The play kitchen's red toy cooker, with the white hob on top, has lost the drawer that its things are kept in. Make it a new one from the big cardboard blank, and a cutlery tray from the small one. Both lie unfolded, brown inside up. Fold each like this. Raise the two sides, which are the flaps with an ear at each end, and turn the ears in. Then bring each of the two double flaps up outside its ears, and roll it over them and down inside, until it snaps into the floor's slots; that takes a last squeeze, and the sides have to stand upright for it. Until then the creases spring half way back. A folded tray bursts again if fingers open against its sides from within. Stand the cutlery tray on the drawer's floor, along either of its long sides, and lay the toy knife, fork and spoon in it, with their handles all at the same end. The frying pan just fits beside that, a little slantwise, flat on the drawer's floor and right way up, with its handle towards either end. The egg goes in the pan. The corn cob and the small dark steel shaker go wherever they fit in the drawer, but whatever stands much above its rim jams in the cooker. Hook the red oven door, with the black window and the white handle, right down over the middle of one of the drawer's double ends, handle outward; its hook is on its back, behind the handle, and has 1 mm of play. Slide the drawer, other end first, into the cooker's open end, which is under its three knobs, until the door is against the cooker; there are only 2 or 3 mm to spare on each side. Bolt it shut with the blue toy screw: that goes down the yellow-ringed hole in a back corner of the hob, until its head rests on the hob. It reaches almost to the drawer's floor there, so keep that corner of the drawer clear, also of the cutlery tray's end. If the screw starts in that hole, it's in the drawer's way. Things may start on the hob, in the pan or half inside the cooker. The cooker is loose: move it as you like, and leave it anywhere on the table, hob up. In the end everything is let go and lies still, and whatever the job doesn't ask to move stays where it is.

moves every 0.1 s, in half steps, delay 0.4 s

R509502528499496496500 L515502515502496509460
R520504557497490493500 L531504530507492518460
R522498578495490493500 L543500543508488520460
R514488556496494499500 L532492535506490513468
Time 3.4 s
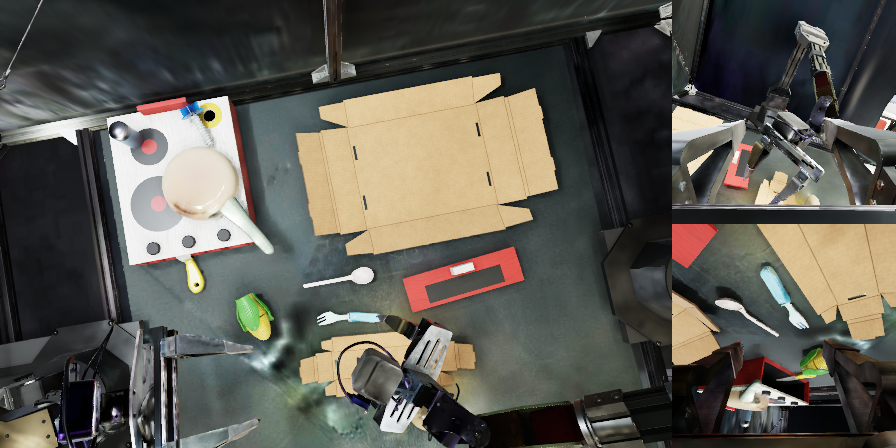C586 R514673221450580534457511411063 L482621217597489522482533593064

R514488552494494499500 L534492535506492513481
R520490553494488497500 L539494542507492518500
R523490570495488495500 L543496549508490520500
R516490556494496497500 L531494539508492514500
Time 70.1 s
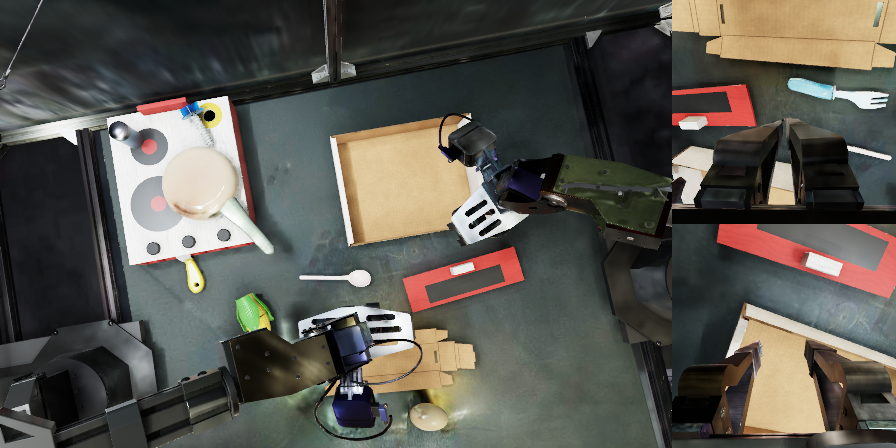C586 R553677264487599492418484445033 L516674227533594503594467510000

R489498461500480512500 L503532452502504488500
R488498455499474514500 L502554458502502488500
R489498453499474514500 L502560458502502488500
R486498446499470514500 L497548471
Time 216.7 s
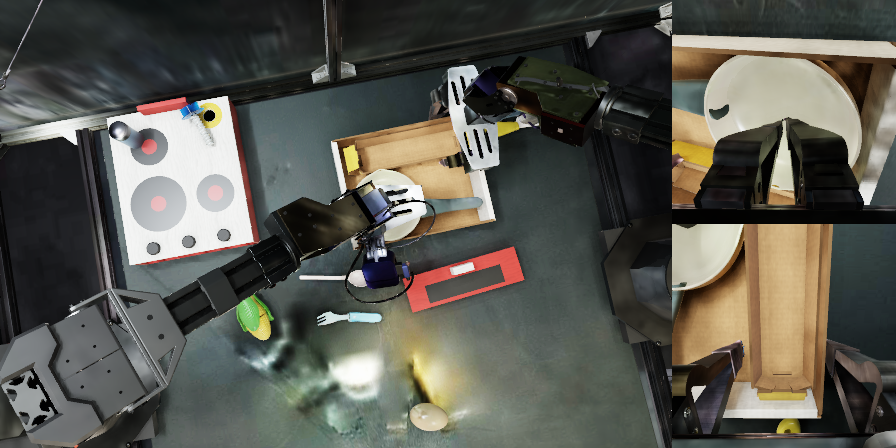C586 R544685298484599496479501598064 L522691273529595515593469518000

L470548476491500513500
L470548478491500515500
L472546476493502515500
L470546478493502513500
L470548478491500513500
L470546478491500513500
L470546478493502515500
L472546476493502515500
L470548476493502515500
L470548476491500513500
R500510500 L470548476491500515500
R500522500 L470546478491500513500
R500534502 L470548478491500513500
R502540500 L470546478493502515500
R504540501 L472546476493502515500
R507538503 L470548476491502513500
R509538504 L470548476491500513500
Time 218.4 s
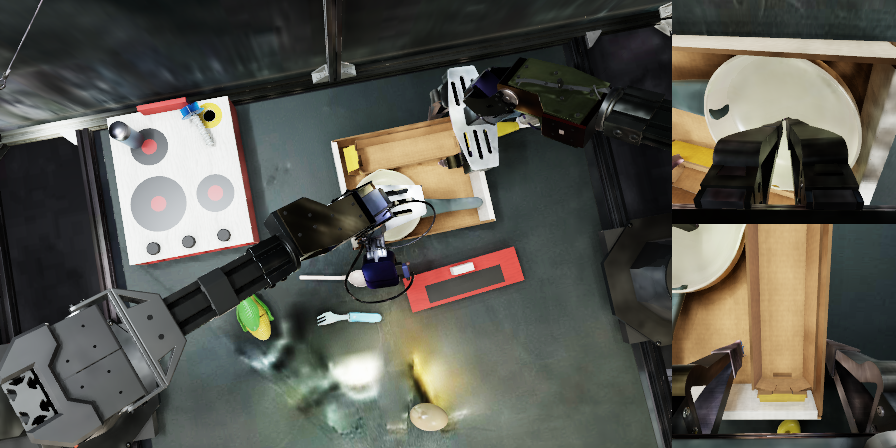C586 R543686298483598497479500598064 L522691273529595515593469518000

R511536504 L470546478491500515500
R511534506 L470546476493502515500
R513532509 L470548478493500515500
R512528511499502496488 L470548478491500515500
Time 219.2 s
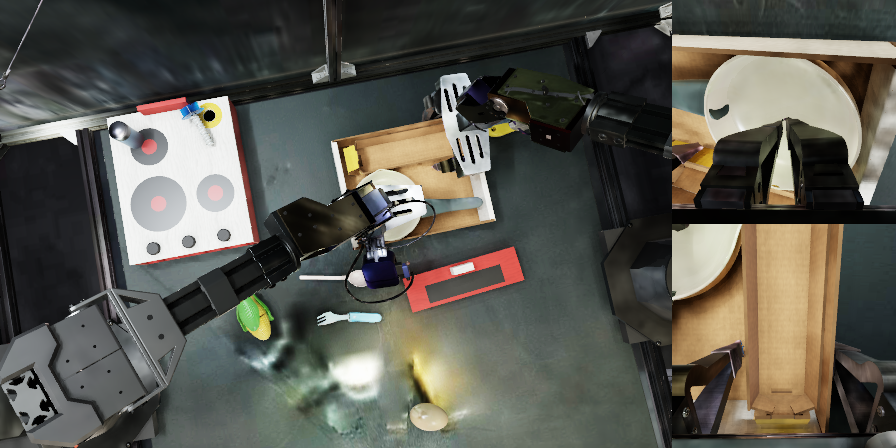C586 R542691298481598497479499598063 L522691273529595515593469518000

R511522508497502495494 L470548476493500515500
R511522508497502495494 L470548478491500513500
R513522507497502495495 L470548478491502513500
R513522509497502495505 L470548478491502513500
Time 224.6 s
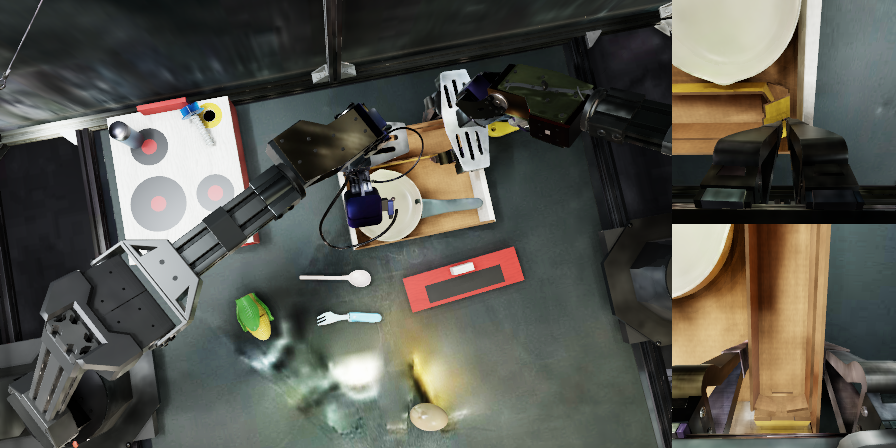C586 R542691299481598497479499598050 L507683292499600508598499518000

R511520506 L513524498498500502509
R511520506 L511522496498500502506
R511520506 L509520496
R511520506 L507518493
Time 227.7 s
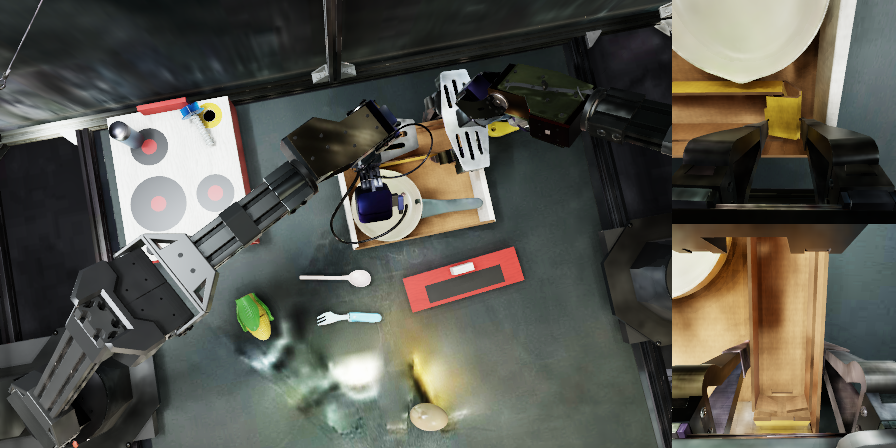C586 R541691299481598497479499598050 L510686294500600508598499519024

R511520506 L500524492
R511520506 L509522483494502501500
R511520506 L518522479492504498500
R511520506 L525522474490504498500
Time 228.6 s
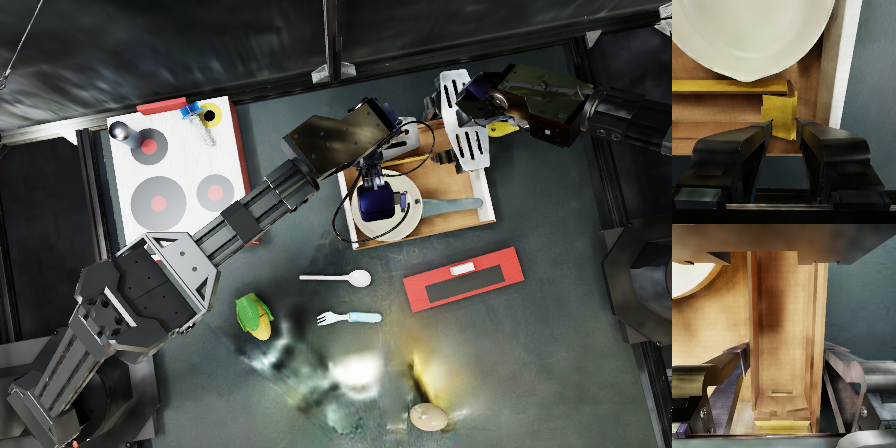C586 R541691299481598497479499598050 L511685294500600507598498520017

R511520506 L532522461492506498500
R511520506 L534522460492506498500
R511520506 L534522460493508497500
R511520506 L534520460493508497500
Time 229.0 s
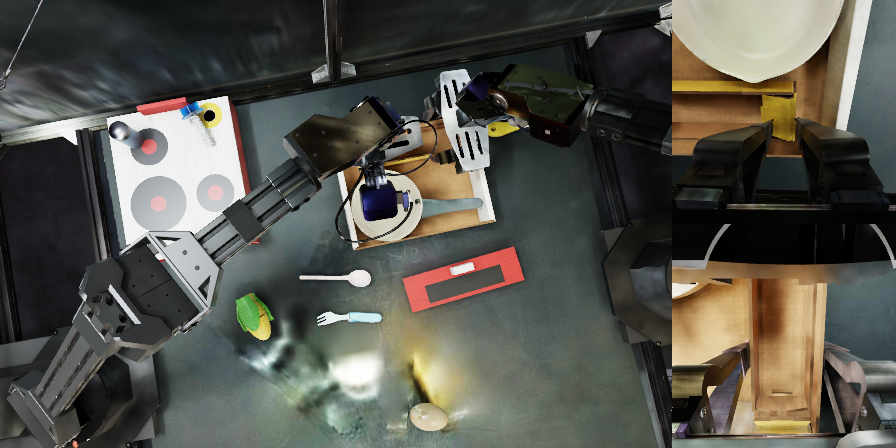C586 R541691299481598497479499598050 L512685294502600507598497520017

R511520506 L532522459493508497500
R511520506 L534522460493508497500
R513522507 L532522459494508497500
R511520506 L532522459494508497500
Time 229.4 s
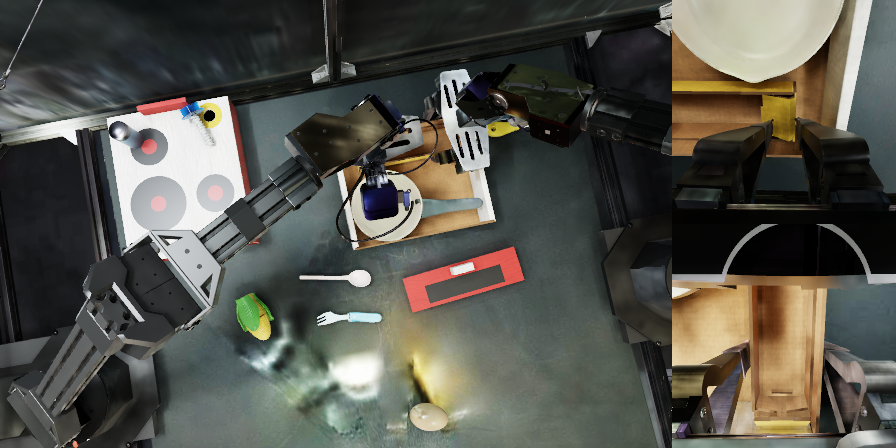C586 R541691299481598497479499598050 L512685294501600506598498520017

R511520506 L532520459494508497500
R511520506 L532520459494508497500
R511520506 L532520459494508497500
R513522507 L532520459494508497500
R511520506 L532522459494508497500
R511520506 L518516471498506500490
R513522507 L506514479500504502490
R511520506 L501512484501504504494
R511520506 L498512489503502505500
R511520506 L498506491
R511520506 L494500497
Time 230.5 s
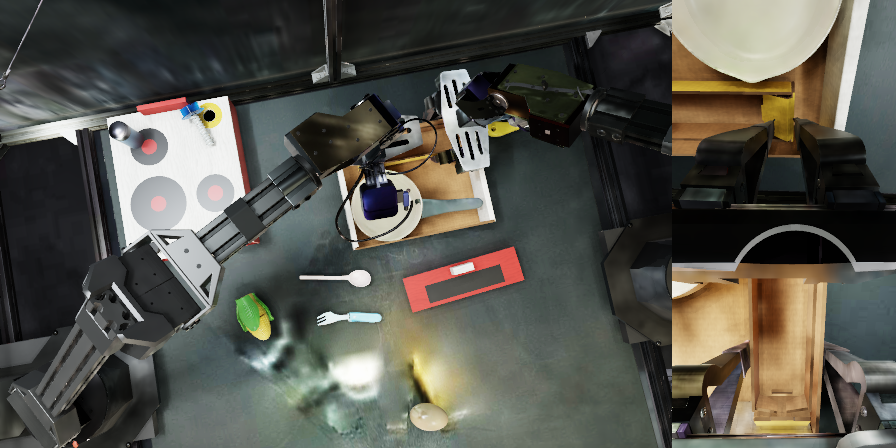C586 R542691299481598497479499598050 L512685294500600506598498520012

R511520506 L495500495
R511520506 L493502495
R511520506 L491502494498502502504
R511520506 L487502493
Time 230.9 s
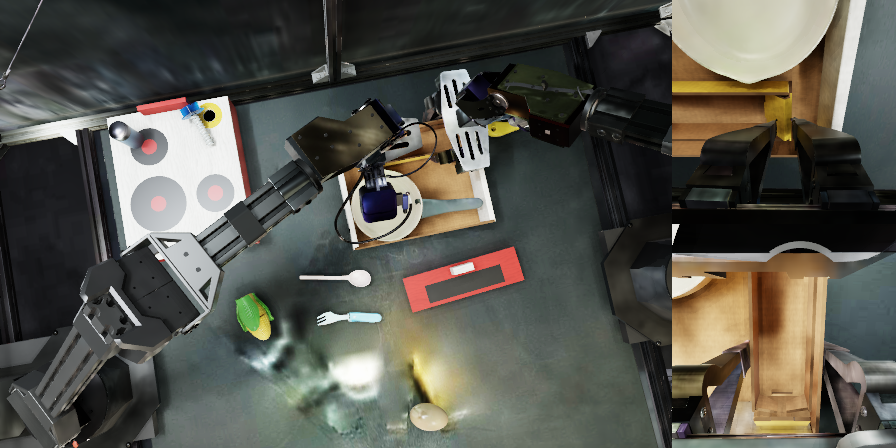C586 R542691299481598497479499598050 L511685294499600508598499520010

R511520506 L485502493498502502511
R511520506 L485498493500502500509
R511520506 L488492498500500500505
R511520506 L494486501
R511522504 L498486502500500500505
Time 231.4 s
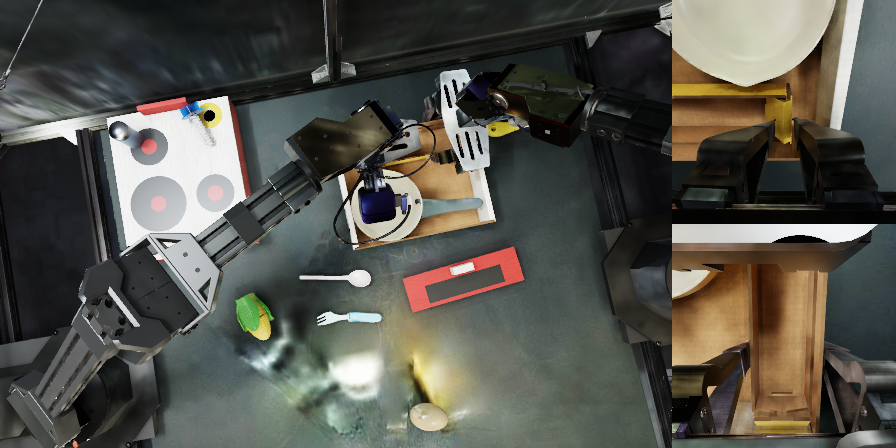C586 R542691299481598497479499598050 L511687293499600507598500519015

R511520506 L500486502500500500505
R511520506 L497488504
R513522507 L497490506
R511520506 L497492506
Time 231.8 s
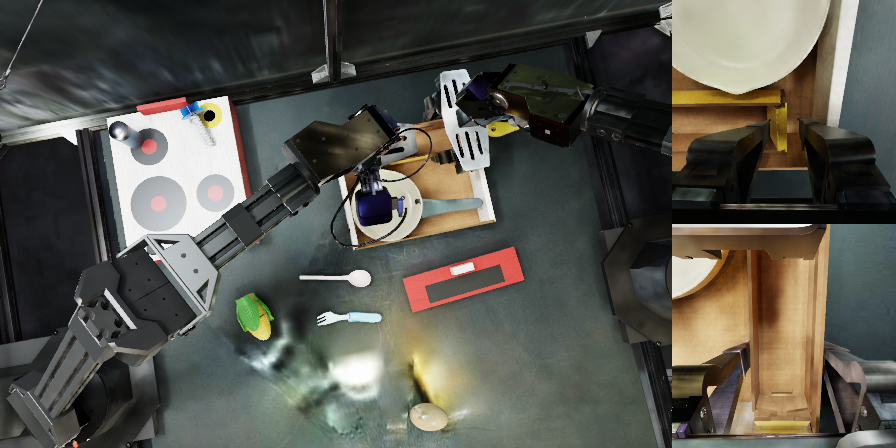C586 R541691299481598497479499598050 L510688292498600507598500519022

R511520506 L497492506
R513522507 L497492506
R513522507 L497492506
R513522507 L499494504
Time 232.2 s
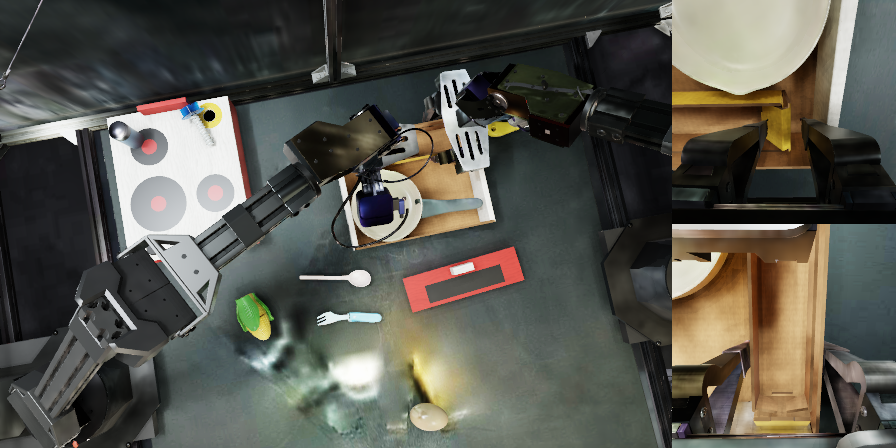C586 R541691299481598497479499598050 L510687292498600507598501519026

R511520506 L499494504
R513522507 L499494506
R511522504 L497496504
R513522507 L497498504
R513522507 L497498504
R511520506
R511520506
R511522504
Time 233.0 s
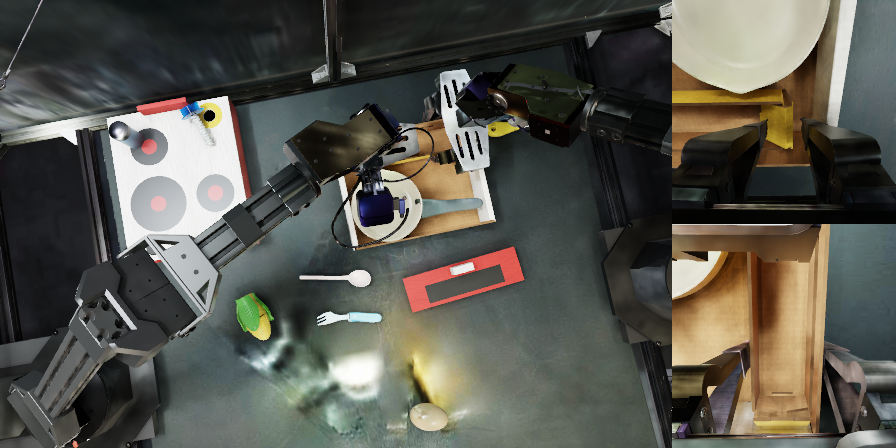C586 R541691299481598497479499598050 L510686292498600507598500519026

R513522507
R513522507
R511522504
R511522504
R513522507
R513522507
R511520506
R511522504
R511522504
R511520506 L500506498
R513522507 L500514498
R513522507 L500518498
R511520506 L500520498
R511522504 L501520496500500502495
R511522504 L501522496498500502494
R513522507 L501522496
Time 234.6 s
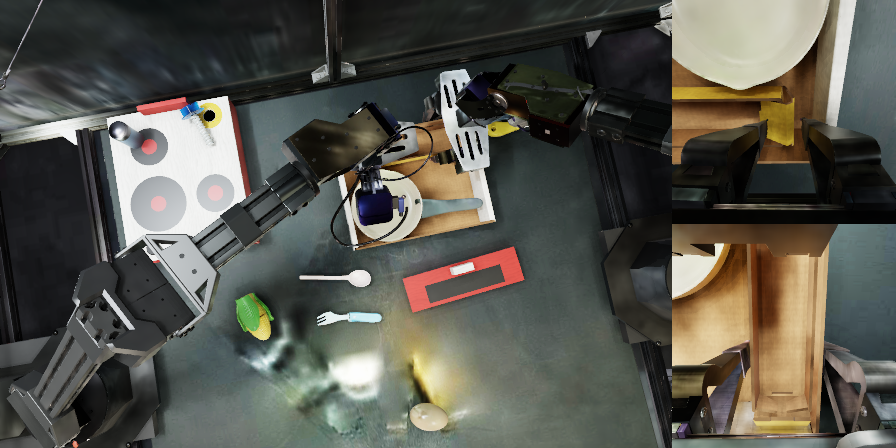C586 R541691299481598497479499598050 L510686293499600507598500519026

R513522507 L499522496
R511522504 L497522495
R513522507 L497522495
R513522507 L497522495
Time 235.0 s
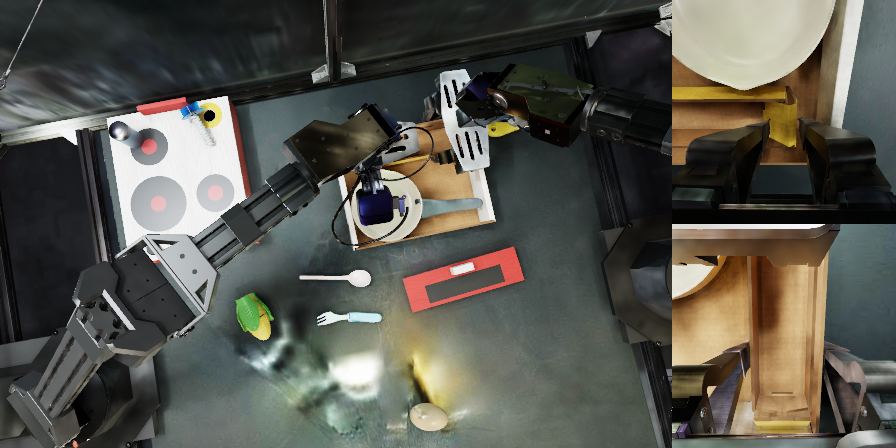C586 R541691299481598497479499598050 L511687293500600508598498519022

R511522504 L497522495
R511522504 L497520495
R513522507 L497516495
R513522507 L498508498
R511522504
R511520506
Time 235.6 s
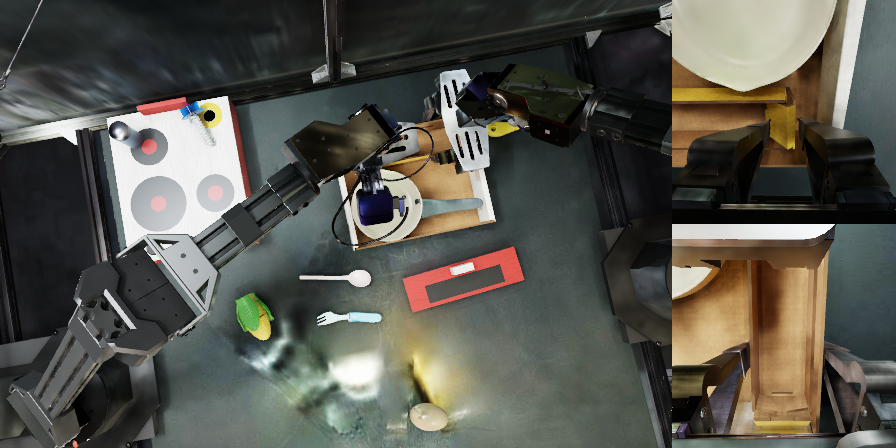C586 R541691299481598497479499598050 L511688293500600508598499519021

R511520506
R513522507
R513522507 L500502498500500500494
R513522507 L500506498500500500494
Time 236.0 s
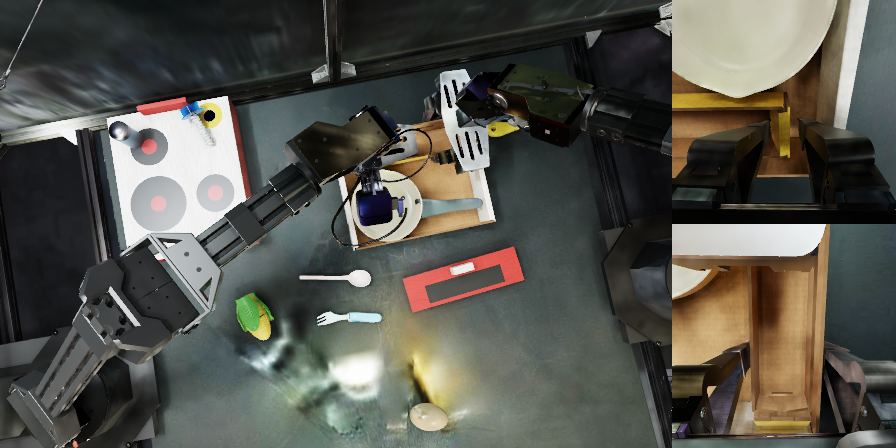C586 R541691299481598497479499598050 L510690293499600507598500519021

R511522504 L498508498500500500491
R513522507 L498510500500500500493
R513522507 L500506500502500500494
R513522507
R513522507 L496502499500500500491
R513522507 L496502499500500500492
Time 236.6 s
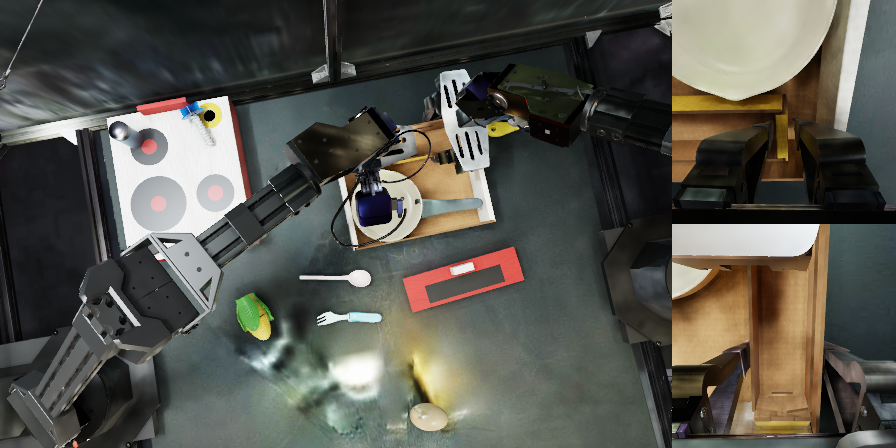C586 R541691299481598497479499598050 L510691292499600507598500519013

R511522506 L496502501500500500493
R511520506 L496502501500500502493
R513520507 L496502501500498502493
R513520507 L494502499
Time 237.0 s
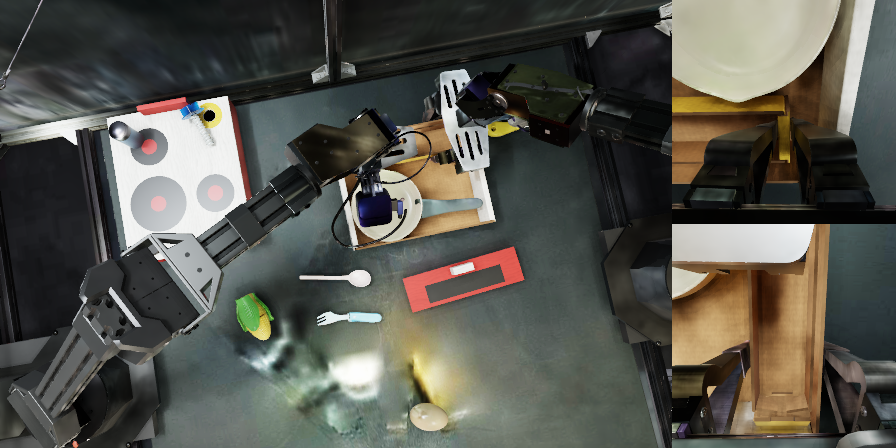C586 R541691299481598497479499598050 L511691293499600507598499518007

R513522507 L496502499
R511520506 L496502499
R513520507 L496502499
R511522506 L496502499
R513522507 L496502499
R513520507 L496502499
R513520507 L496502499
R511522506 L496502499
R513522507 L496502499
R513520507 L496502499
R513522507 L496502499
R507518503499502496514 L498500500
R502514500499502496509 L500498500
R502512502
R500508508 L504500503
R507516507501500496500 L506498503
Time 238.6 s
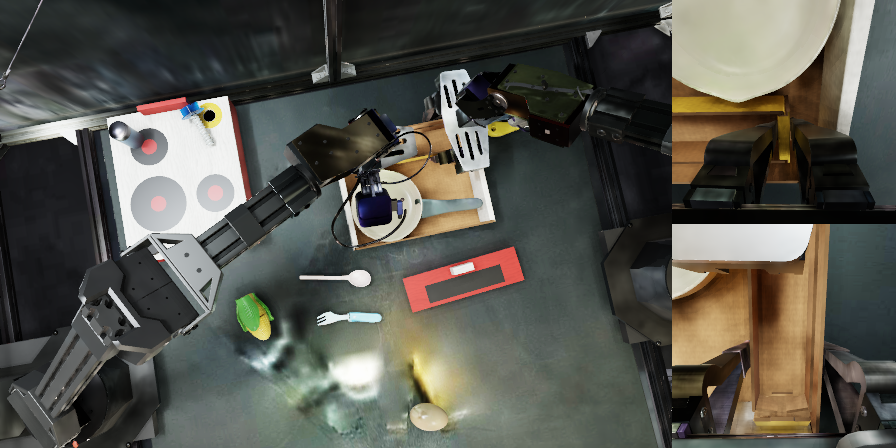C586 R541691299481598497479499598052 L511691292499600507598500518007

R515524505500500492500 L506498503
R515520507499500494500 L509498504
R513518507 L513498505
R513520507 L515498505
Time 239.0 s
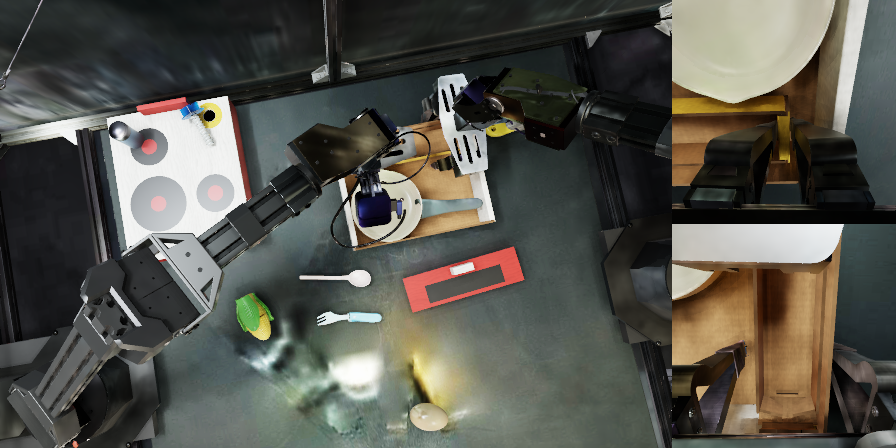C586 R542692298483598496478500598060 L510691292498600507598501519007

R513520507 L520496504
R507502507500502498500 L514498503
R498484510500504500500 L512498502
R498458508 L507498503
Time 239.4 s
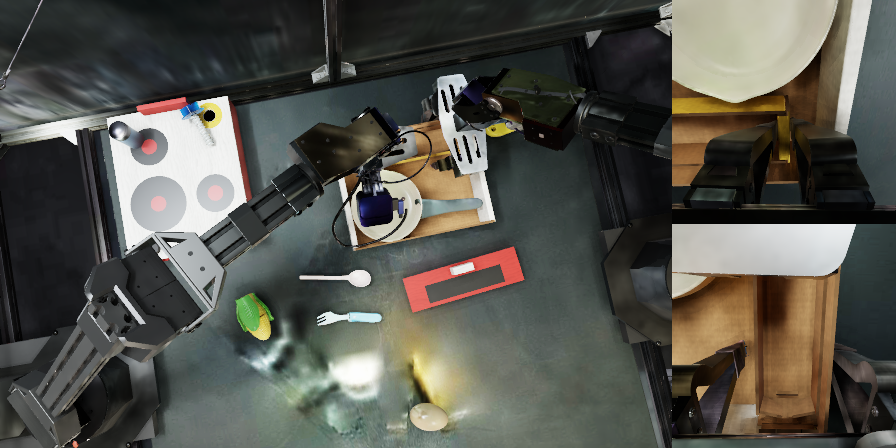C586 R542693298483599496478500598060 L510691292497600506598502519007

R498432508 L508498502
R506414513504496503500 L506498503
R511410514506490501500 L504498503
R511438516506492501500
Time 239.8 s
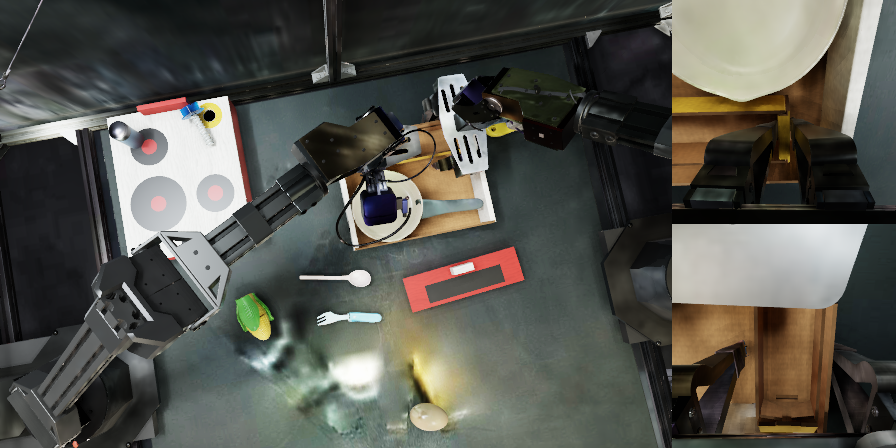C586 R542692297485599495478501598060 L512691293497600506598502519007

R522464521506484499479
R536482525509474496479
R530490524513438498488
R522494523516406501500
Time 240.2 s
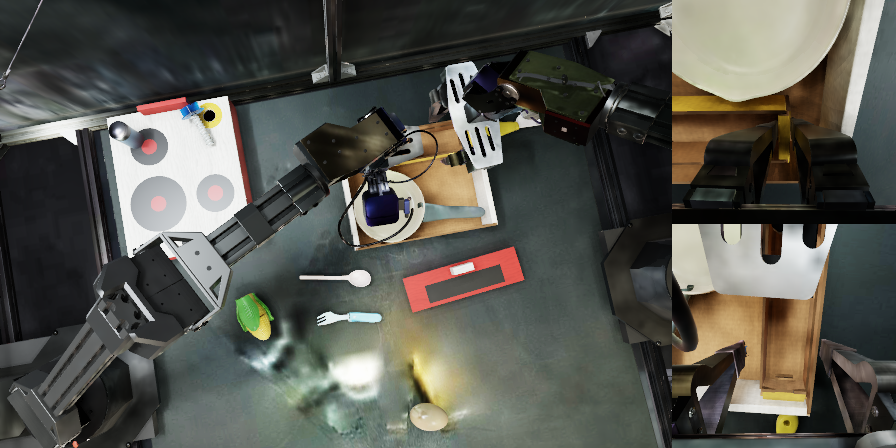C586 R543680297486599495475501597060 L513691293498600507598501519007

R512498521516390503500
R509498518516386503500
R508498520517386505500
R504496523517386505500
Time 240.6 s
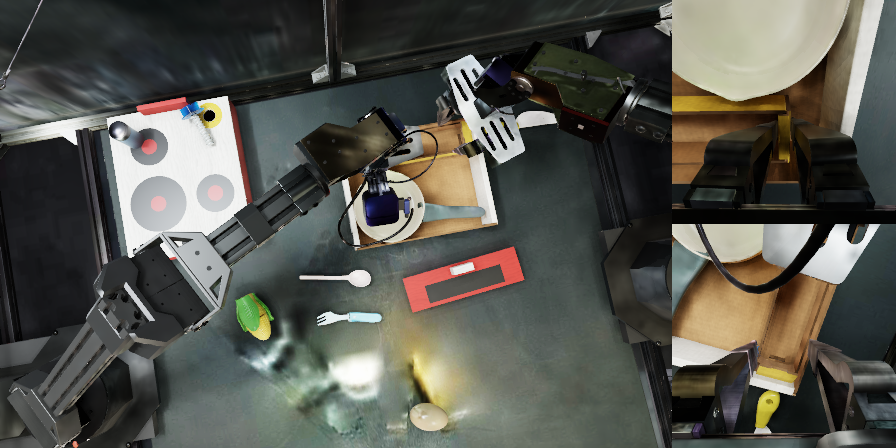C586 R546677298488599496446497584039 L513691293498600507598501519007

R518498524514420503500
R528498526509456498500
R534498527507478495500
R530504524505488497500
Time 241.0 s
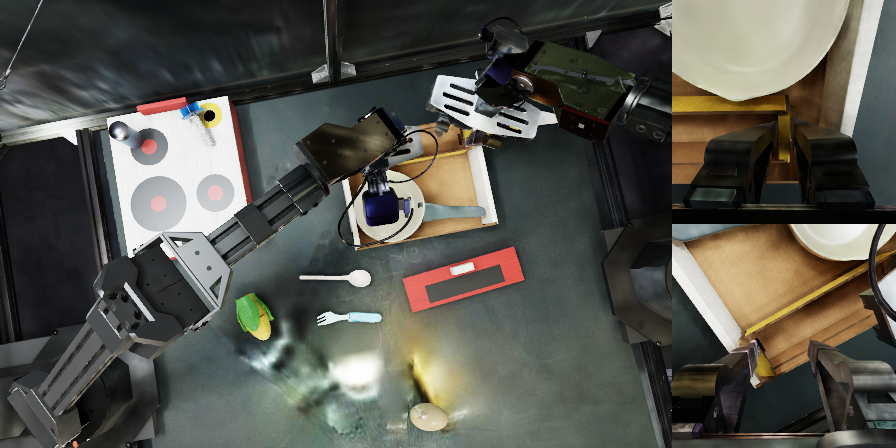C586 R548677297489599495403490521039 L513691293498600507598501519007

R522508521504492499500
R519512520504494499500
R518512522504494499500
R517512519504494499500
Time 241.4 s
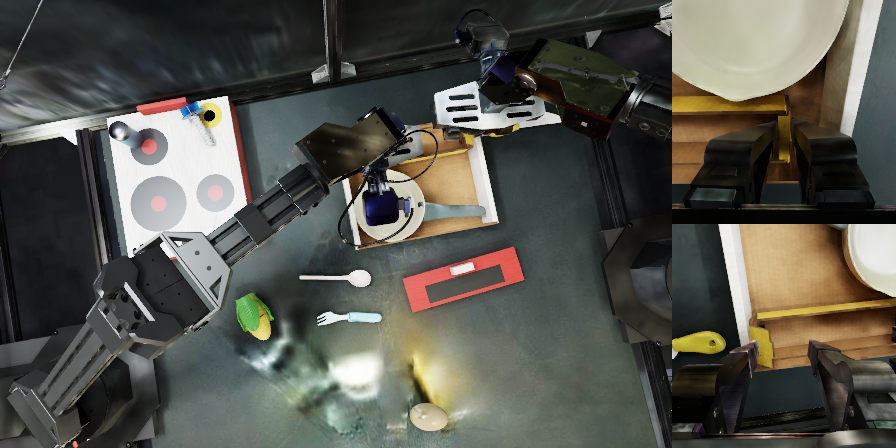C586 R551677298491600496401491488039 L513691293498600507598500519007

R516514521504494499500
R515512519
R511508518
R509506518
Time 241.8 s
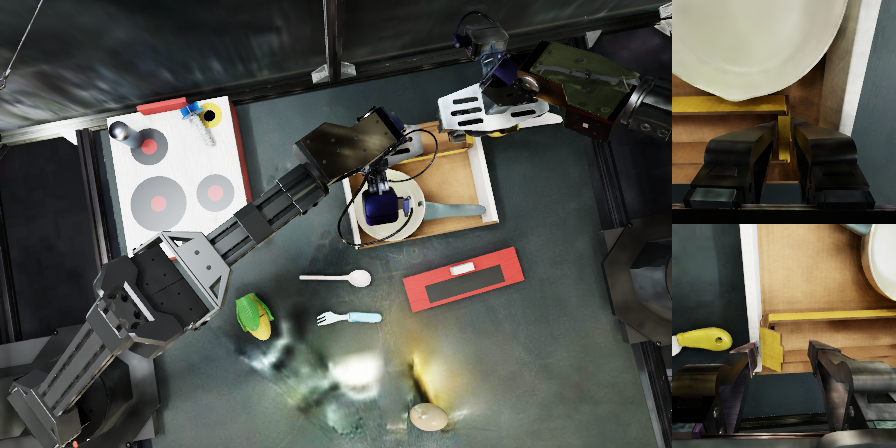C586 R553679299493600497402492481039 L513691293498600507598500519007

R508506520
R509506518
R508506514
R505506507
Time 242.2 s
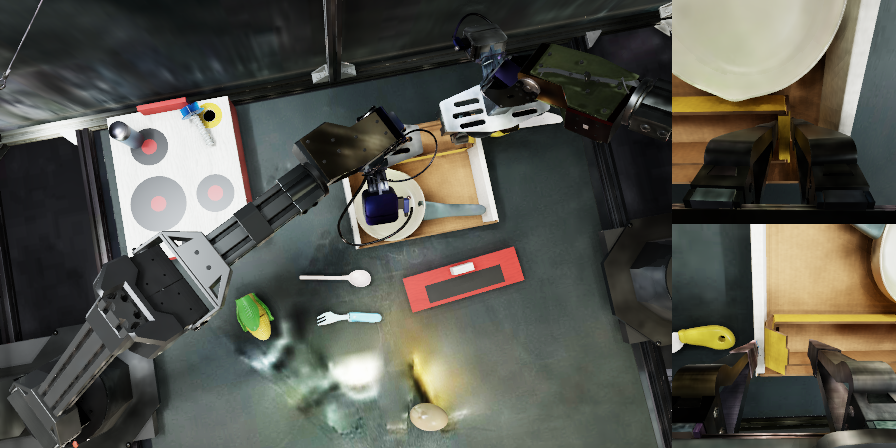C586 R554680299493600497403493478039 L512691293498600507598500519007

R502504502
hold
hold
hold
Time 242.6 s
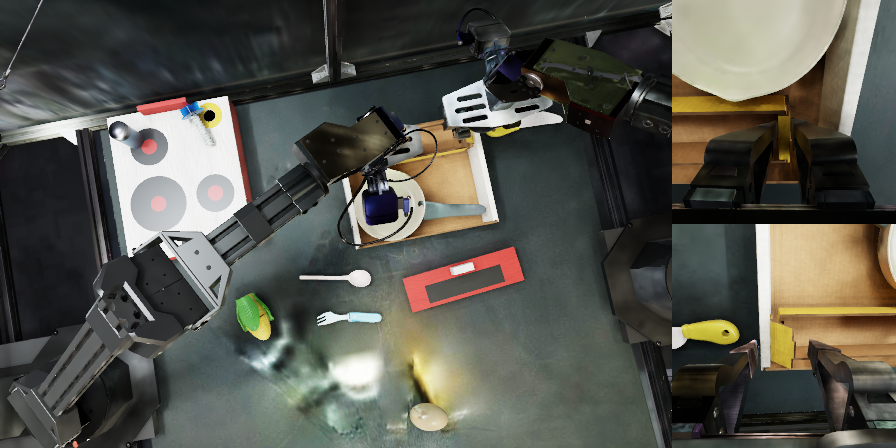C586 R555680301493600498402493479039 L512691293498600507598500519007

hold
R500506502
R500514502500502500500
R500518500
R496516499500504500495
R494510499500504500495
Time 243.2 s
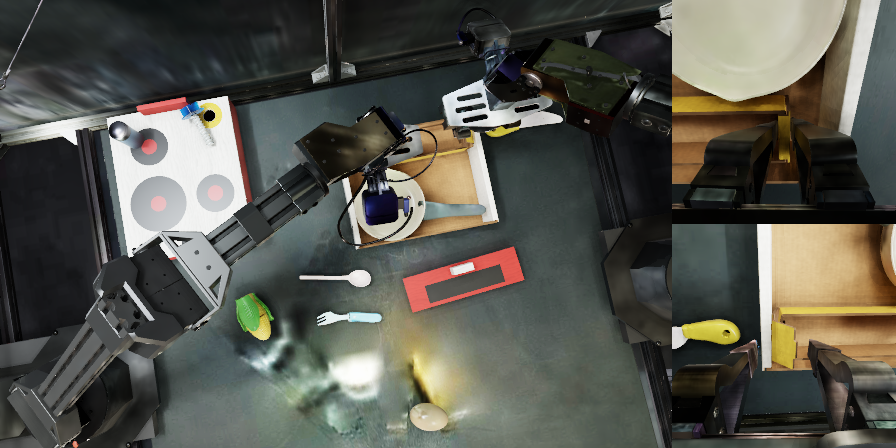C586 R555681301493600498402493479039 L512691293498600507598500519007

R489506496500502500491
R485504495500502500493
R483500495500500502495
R481496494
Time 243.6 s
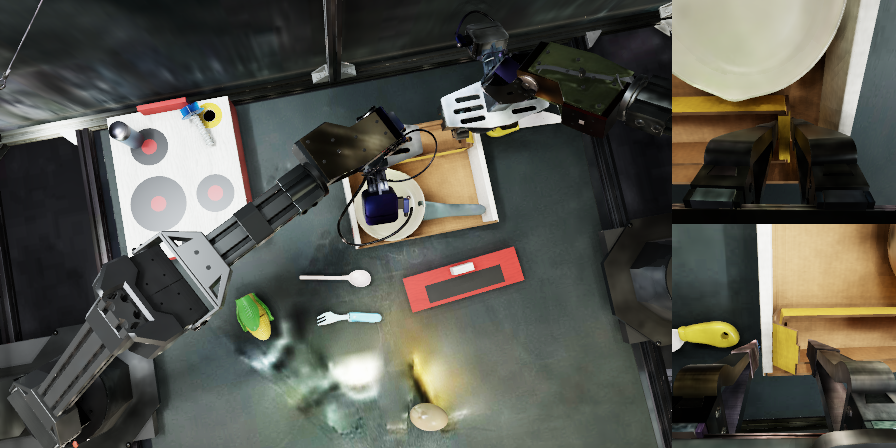C586 R555683302494600498402493480036 L512691293498600507598501519007

R481494494
R483494493
R483494495
R483494495
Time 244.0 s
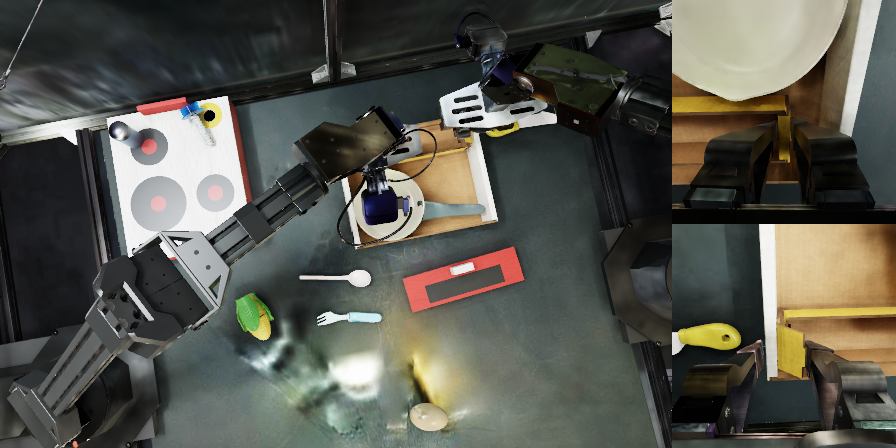C586 R555685302495600498402495481029 L512691293498600507598501519007

R485494495
R489496494
R491496494
R493498495
R493498495
R493498495
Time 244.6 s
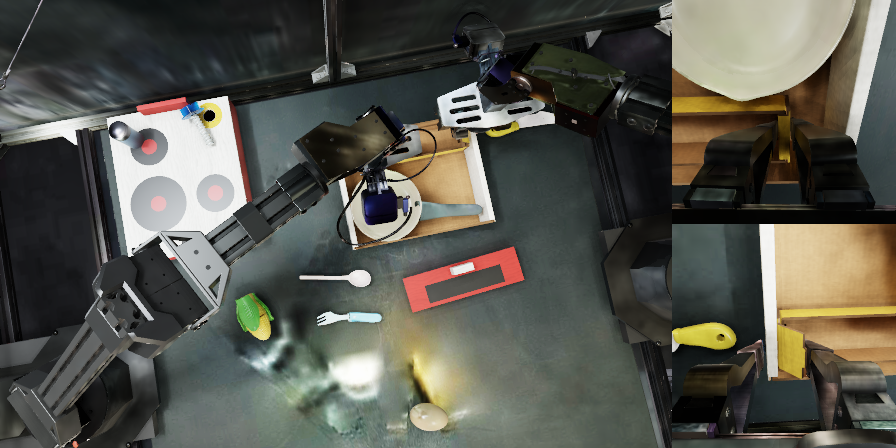C586 R554685302494600498402494481029 L512691293498600507598501519007

R493498497500500500510
R493498497500500500510
R495488495500498500506
R500478498
R502470498
R502464500
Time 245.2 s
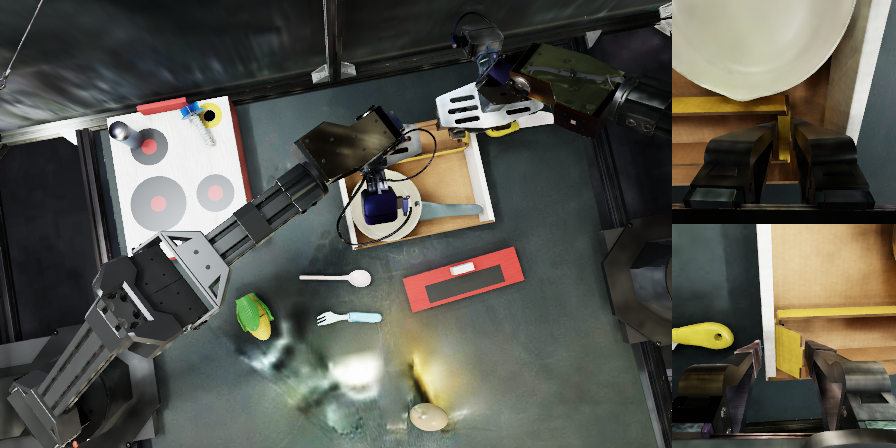C586 R553684302494600498402493481036 L512691293498600507598501519007

R507468503502500502484
R513478507502502502484
R517482507502502502490
R513490505 L502504498
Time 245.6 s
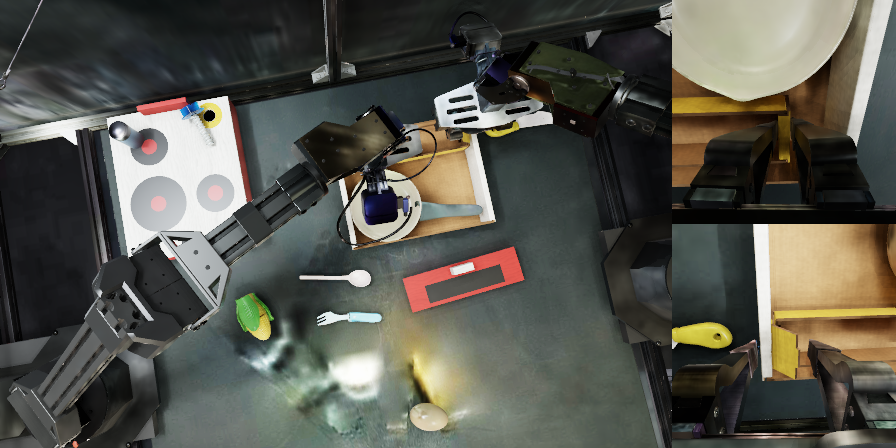C586 R553682301495600497402494481039 L512691293498600507598501519007

R512494502 L502504498
R511496504 L502504498
R511496504 L502504498
R511496504 L502504498
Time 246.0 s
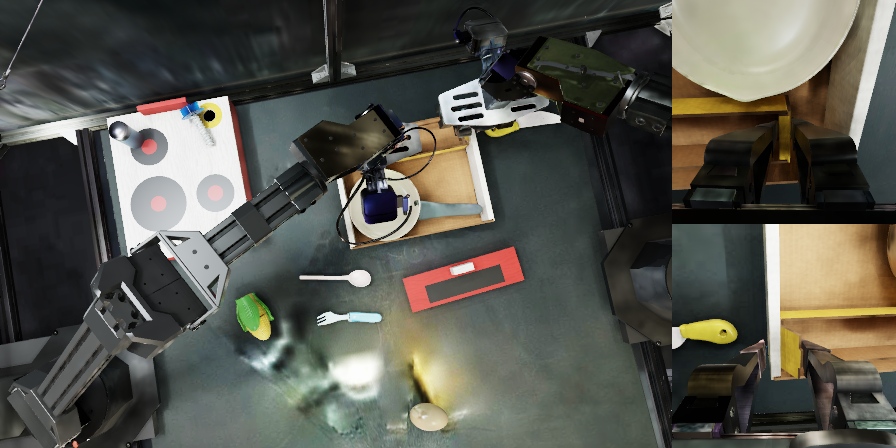C586 R554680301494600498402494481025 L512690293498600507598500519007

R511494504 L502504498
R511494504 L502504498
R509496506 L502504498
R507498505
R507500505
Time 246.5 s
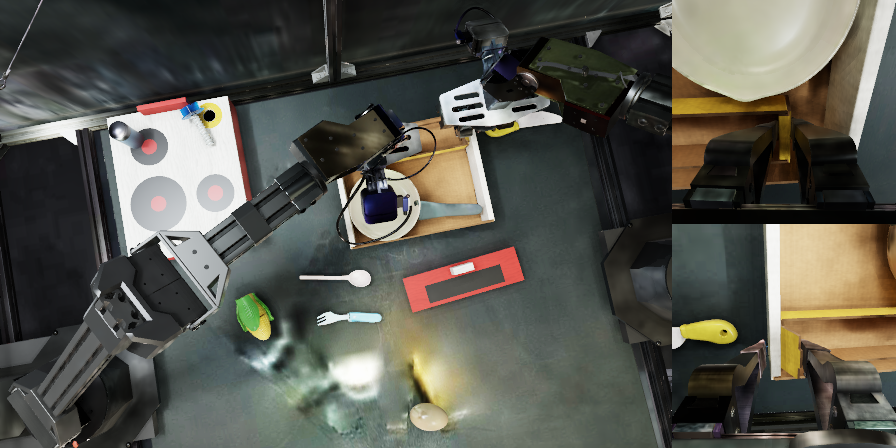C586 R554680301494600498402494481025 L512690293498600507598500519007

R505500505
R505500505
R503500505
hold
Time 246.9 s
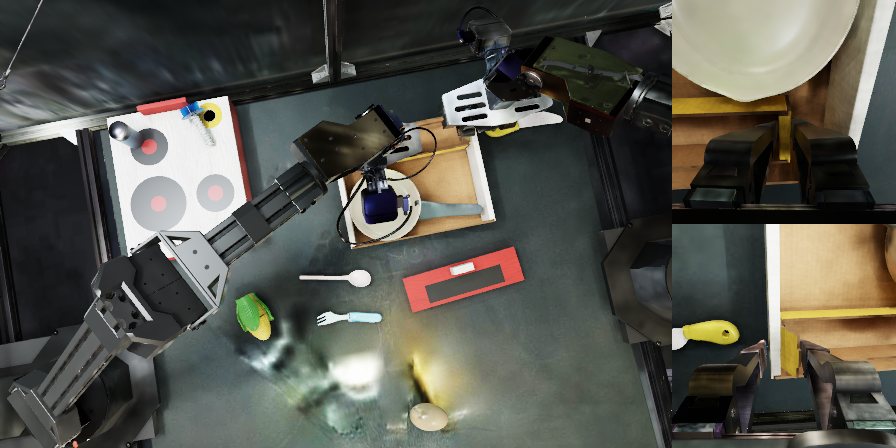C586 R554679301493600498402493481024 L512690293498600507598500519007

hold
hold
hold
hold
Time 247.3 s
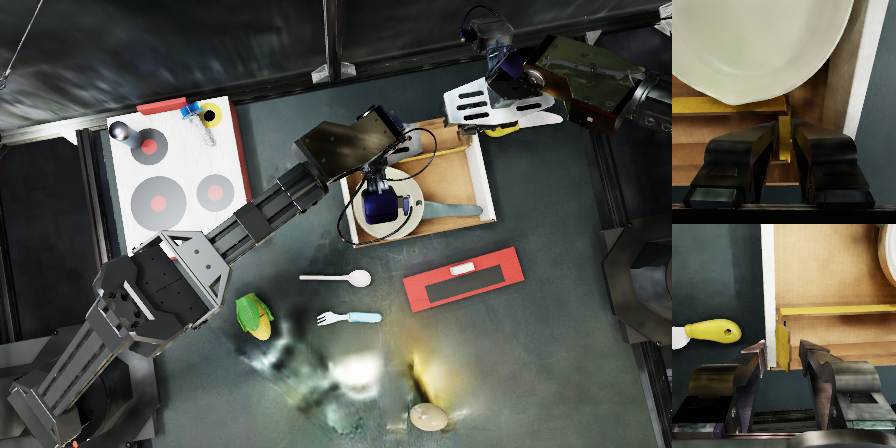C586 R555679301493600498402493481024 L512691293498600507598501519007

hold
hold
hold
hold
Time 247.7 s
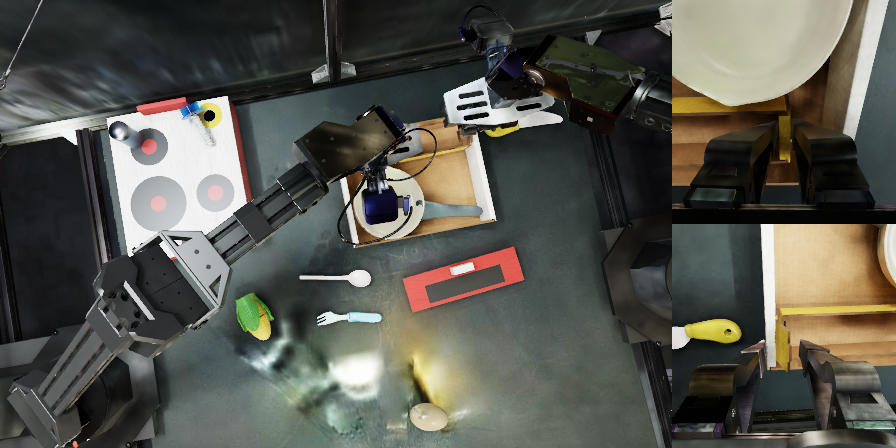C586 R555679301493600498402493481024 L512691293498600507598501519007

hold
R504492499500500500504
R506482499
R516480503
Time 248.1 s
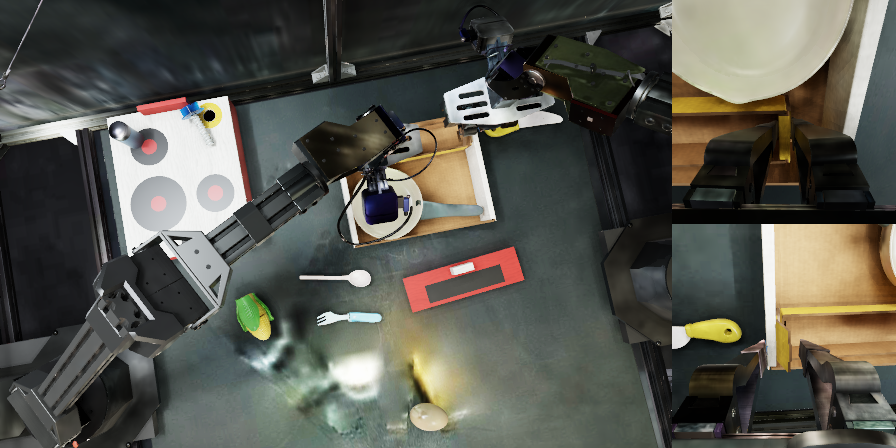C586 R555679301493600498402493481024 L512691293498600507598501519007

R527482505
R533490506
R534498504
R524498503
R514506501
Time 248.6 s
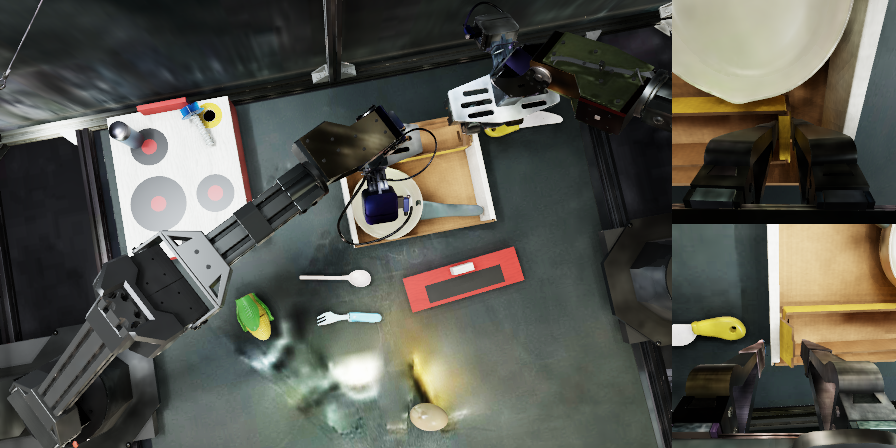C586 R556677302493600498402493481027 L512691293498600507598501519007

R504512499
R502514498
R501516496
R501520496
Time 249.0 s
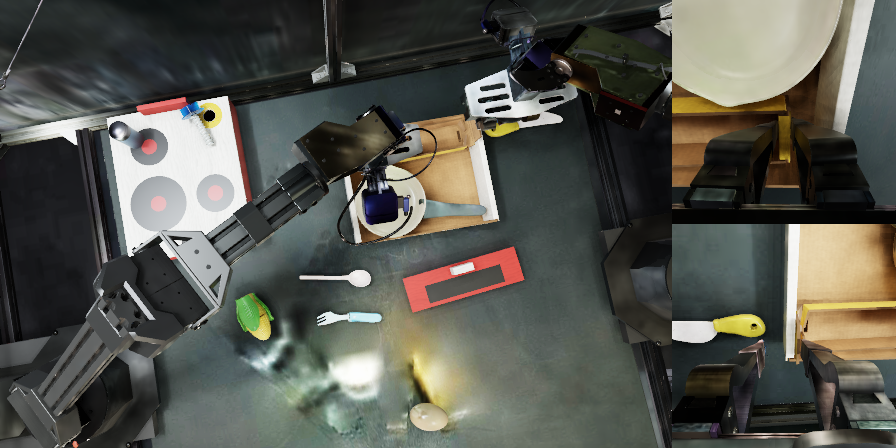C586 R561677303493600498402493481027 L512691293498600507598501519007

R501524496
R501520496
R501514496
R501512494
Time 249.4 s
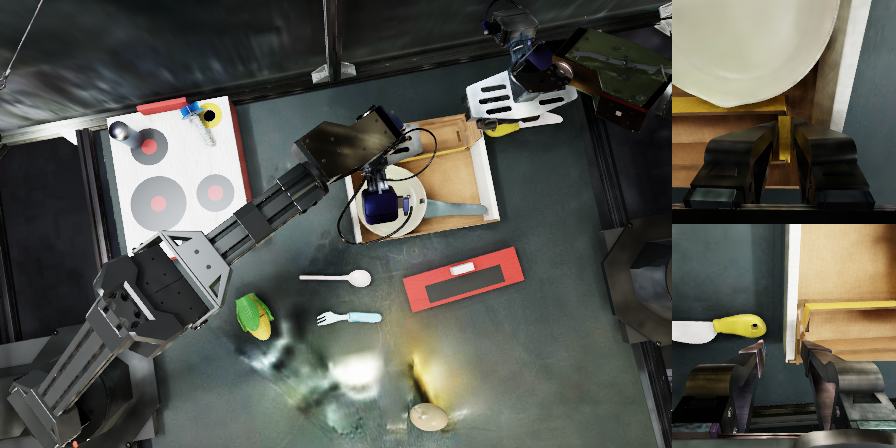C586 R562678303492600499402492481027 L512691293498600507598501519007

R501510494
R503510496
R501508496
R500506498
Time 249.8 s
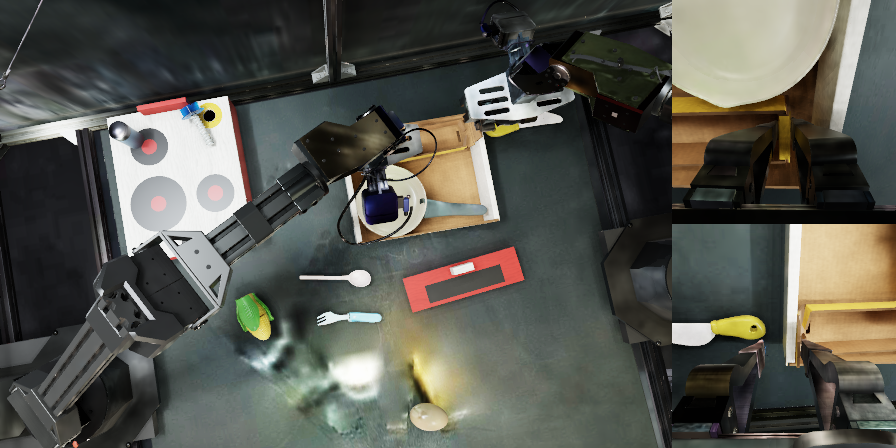C586 R561679303492600499402492481027 L512691293498600507598501519007

hold
hold
hold
hold
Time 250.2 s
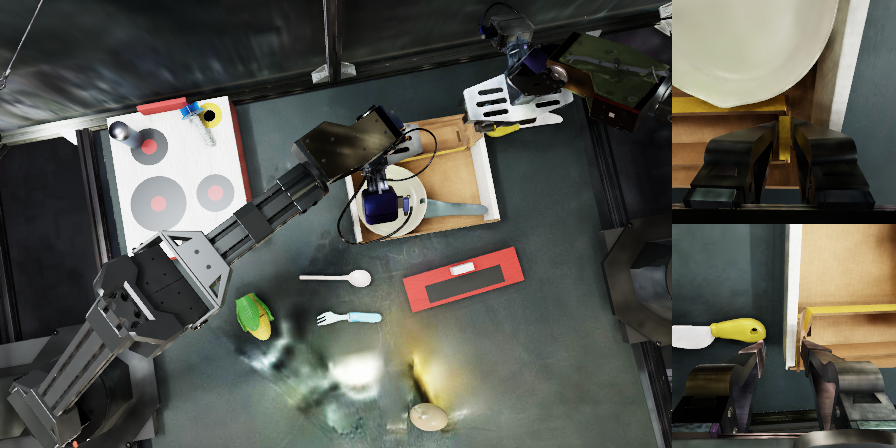C586 R562680303493600498402493481027 L512691293498600507598501519007

R490498498
R479498494
R473502495
R465502493
R464504495
R466506497
